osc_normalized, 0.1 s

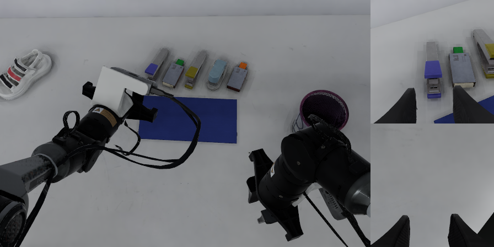R 216 -118 108, -6 17 -98, -94 -34 0, 29. L 471 101 77, 82 -36 -45, -41 -91 0, 27. Camera 1 8 868, 44 0 -90, -1 -100 0

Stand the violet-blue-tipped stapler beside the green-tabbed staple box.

[0.000, 0.000, 0.000, 0.000, 0.000, 0.000, 0.32, 0.008, -0.005, -0.004, 0.000, 0.000, 0.000, 0.40]
